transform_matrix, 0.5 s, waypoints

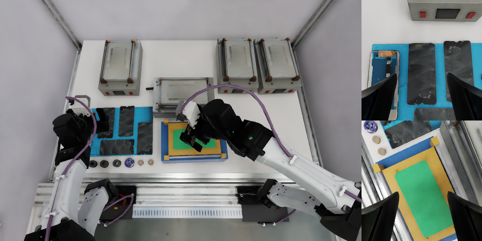R 212 -6 198, 28 70 -66, 93 -37 0, 73. L 297 368 110, 85 3 -52, 4 -100 0, 73. Camera 20 24 844, 34 0 -94, 0 -100 0
right matrix: 0.243 0.928 0.281 0.212 0.612 -0.372 0.698 -0.006 0.752 0.003 -0.659 0.198; gripper: 0.073
left matrix: 0.518 0.037 0.855 0.297 0.016 -0.999 0.034 0.368 0.855 -0.004 -0.518 0.110; gripper: 0.073

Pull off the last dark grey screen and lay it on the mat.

right matrix: 0.242 0.930 0.276 0.212 0.611 -0.367 0.701 -0.006 0.753 0.000 -0.657 0.198
left matrix: 0.646 0.056 0.761 0.257 0.036 -0.998 0.043 0.367 0.762 -0.001 -0.647 0.150; gripper: 0.074
